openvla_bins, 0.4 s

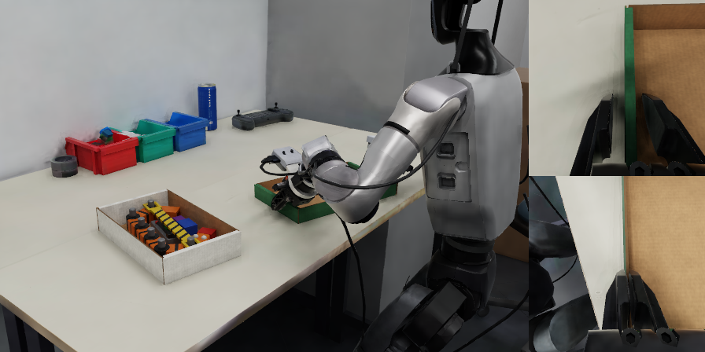R 244 33 1202, -53 85 -6, -54 -28 79, 2. L 36 61 1147, -39 45 80, 84 -18 51, 29. Camera 478, 0 -94 -35

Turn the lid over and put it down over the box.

128 128 128 128 128 128 0 115 94 106 135 141 133 91
